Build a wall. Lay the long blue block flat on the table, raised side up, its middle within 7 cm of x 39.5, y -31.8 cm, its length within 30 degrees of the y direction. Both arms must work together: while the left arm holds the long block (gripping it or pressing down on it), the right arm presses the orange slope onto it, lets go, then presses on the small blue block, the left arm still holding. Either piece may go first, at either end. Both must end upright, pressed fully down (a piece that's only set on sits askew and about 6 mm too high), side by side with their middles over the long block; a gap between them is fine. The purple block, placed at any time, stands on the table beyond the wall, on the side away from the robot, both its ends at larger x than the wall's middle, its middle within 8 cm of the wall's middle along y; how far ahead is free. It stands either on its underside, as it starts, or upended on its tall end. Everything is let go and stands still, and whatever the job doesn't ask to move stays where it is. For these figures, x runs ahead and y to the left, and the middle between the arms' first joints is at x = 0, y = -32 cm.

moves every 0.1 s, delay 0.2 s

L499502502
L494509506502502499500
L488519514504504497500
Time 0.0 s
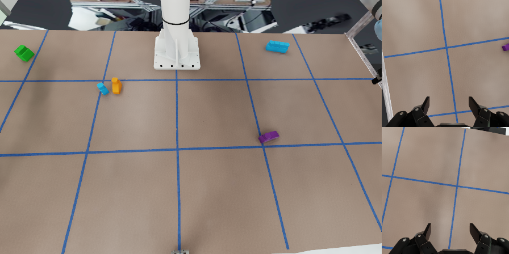C566 R309619325500599489402498481087 L701618354503600501401503511088

L480530523506508495500
L472541534509511493500
L465550545511514491500
L459556556512518489500
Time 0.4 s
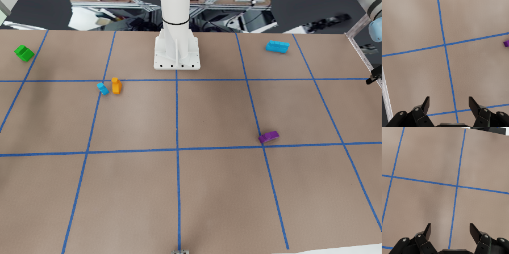C566 R309619325500599489402498481087 L698622357505600504401505515088

L455558566513521488500
L453556575513524488500
L452551582513526488500
L453544587512528489500
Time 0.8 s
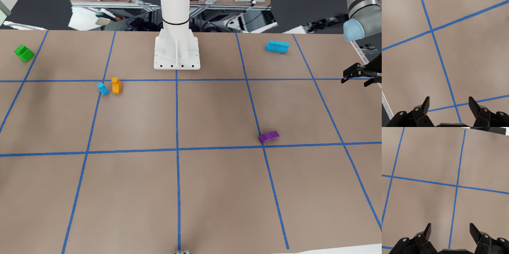C566 R309619325500599489402498481087 L689636370515598513405511529088

L454536590512530490500
L455527590511531491500
L455517589510532493500
L456508585509532496500
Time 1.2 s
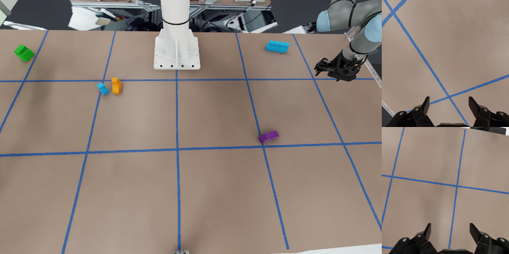C566 R309619325500599489402498481087 L677647391528594519415515551088

L456500580508532498500
L457493574507530501500
L457487567506529502500
L458483560506526504500
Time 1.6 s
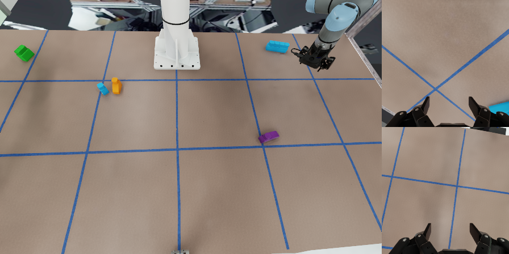C566 R309619325500599489402498481087 L667651412538591517433514573088

L459480553506524505500
L461479547506521506500
L464480540505518507500
L468482533505515506500
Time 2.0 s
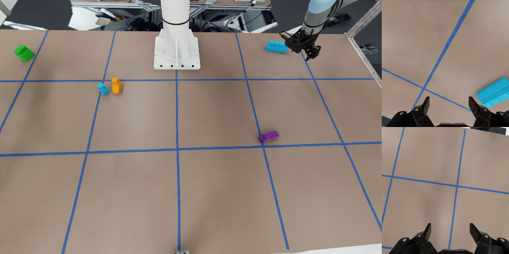C566 R309619325500599489402498481087 L657648427539591513451508587088

L474485526504512506500
L480488518503509504500
L487492512502506503500
L492495506501503502500
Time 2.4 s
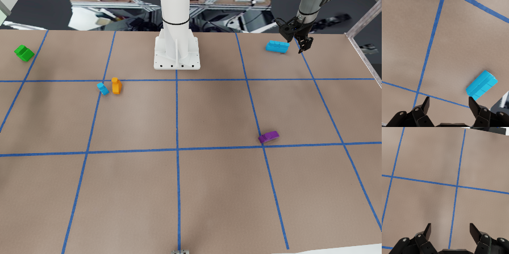C566 R309619325500599489402498481087 L649643435536593512463502593088

L496497503
L498498501
hold
hold
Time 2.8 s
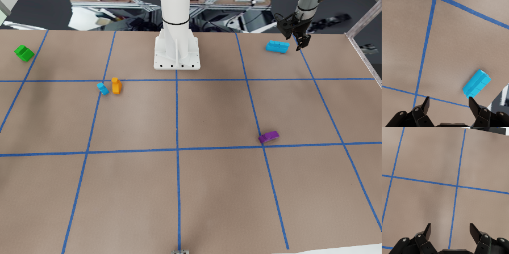C566 R309619325500599489402498481087 L647642437535593512466501594088

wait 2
L498503503500501499500
L494511511501505496500
L489522524502510493500
L481532540502516490500
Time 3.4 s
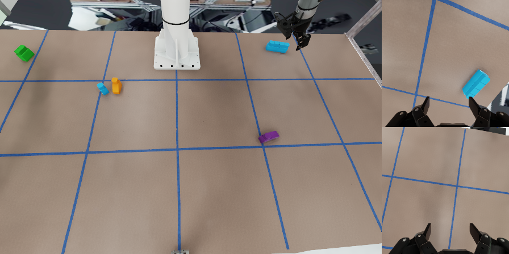C566 R309619325500599489402498481087 L647642438535593512467501594088

L475537557502522489500
L470536571502527489500
L468531581502530490500
L468522584501531493500
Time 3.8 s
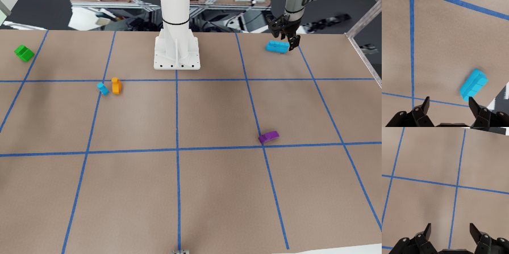C566 R309619325500599489402498481087 L643648446543590509478501598088

L471514579501528496500
L477507563501523498500
L485503543501515500500
L491501526501509500500
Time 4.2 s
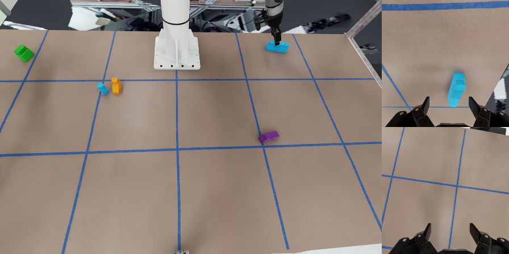C566 R309619325500599489402498481087 L636655465550587498502500600088

L495500514500505500500
L497500507
L498500503
L499500502
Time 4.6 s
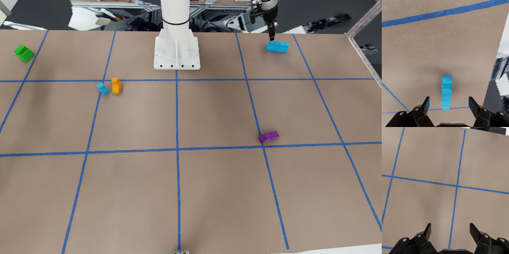C566 R309619325500599489402498481087 L633655473550587494512500599088

hold
hold
hold
hold
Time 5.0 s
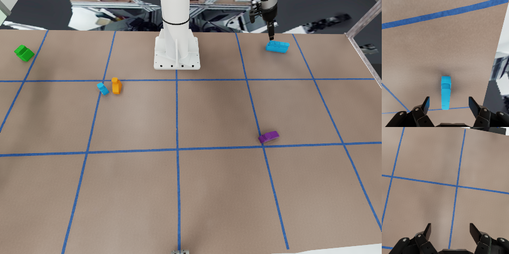C566 R309619325500599489402498481087 L633655474550586493513500599088

R503501500
R511505500501501501500
R523511501502501502500
R539518502502502503500
R556525504503502504500
R572532508503503505500
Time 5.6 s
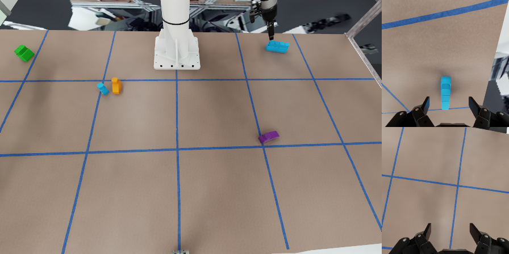C566 R311621325499600490402498482087 L632655474550587493513500599088

R587538514503503506500
R601543521503504506500
R612546531503504505500
R620548541502505504500
